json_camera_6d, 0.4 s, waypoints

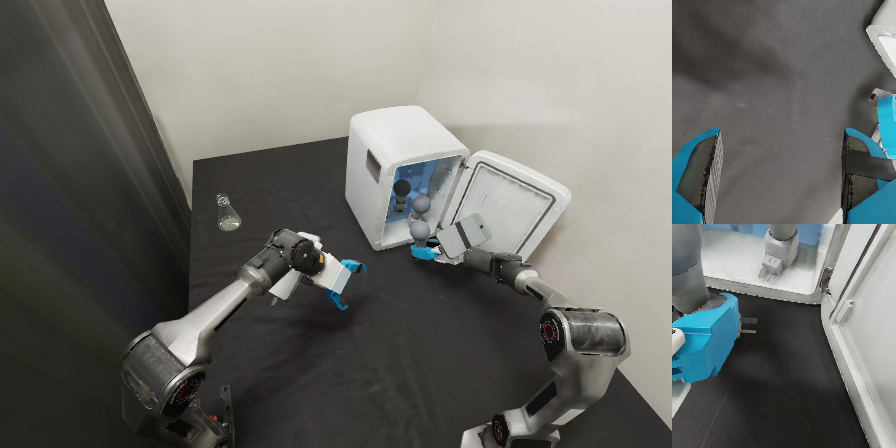R 267 74 1018, -37 -14 92, 89 -34 31, 40. L 41 156 810, 36 36 86, 48 -86 16, 85. Camera 869, 3 -68 -73
{"right": {"position": [0.267, 0.074, 1.018], "rotation": [-0.270, -0.930, -0.250, 0.889, -0.340, 0.307], "gripper": 0.040}, "left": {"position": [0.041, 0.156, 0.810], "rotation": [-0.801, -0.354, 0.482, 0.480, -0.862, 0.165], "gripper": 0.085}}

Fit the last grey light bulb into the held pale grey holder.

{"right": {"position": [0.255, 0.062, 1.012], "rotation": [-0.260, -0.923, -0.283, 0.877, -0.349, 0.331], "gripper": 0.000}, "left": {"position": [0.041, 0.156, 0.811], "rotation": [-0.801, -0.354, 0.482, 0.480, -0.862, 0.165], "gripper": 0.086}}
